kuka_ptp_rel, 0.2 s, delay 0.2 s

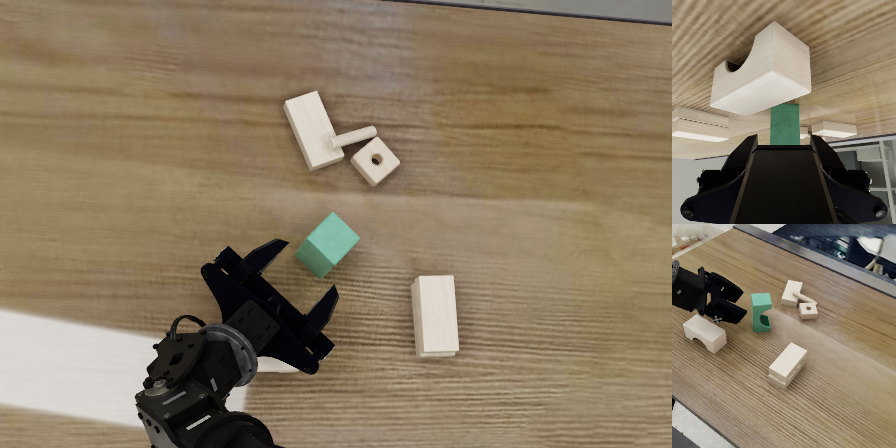R joints 46 17 42 -70 59 -36, 268 91 55, 58 -56 -59, 69 72 0, 43. Camera 150 199 725, 23 -20 -95, -4 -98 19

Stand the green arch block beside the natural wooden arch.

PTP_REL {A1 -2.56, A2 1.78, A3 0.31, A4 -3.52, A5 -1.86, A6 2.32}
GRIP(43.7)
